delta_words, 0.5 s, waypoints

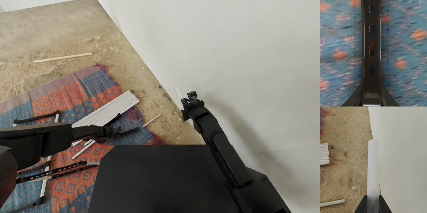R 116 425 275, -32 37 87, 91 -15 40, 11. L -299 749 184, 40 90 15, 34 1 -94, 19. Base. Camera 771, 0 87 49, 100 0 0

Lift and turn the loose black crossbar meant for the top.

R right 0 tipaway 0 close 11 L left 1 down 2 near 1 tipaway 0 close 19 B500500500
